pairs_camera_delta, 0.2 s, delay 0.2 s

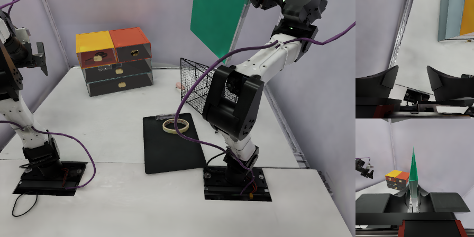R 196 -356 592, -56 -73 39, 83 -44 35, 18. L -563 -174 858, -15 24 96, 95 -24 20, 85. Camera 637, 0 -76 -65

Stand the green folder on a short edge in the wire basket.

R: position x=+29 y=-1 z=+11 rotation rx=-7.5 ry=+1.6 rz=+3.1 grip=-18 | L: position x=+0 y=+0 z=+0 rotation rx=+0.1 ry=+0.1 rz=+0.0 grip=+1
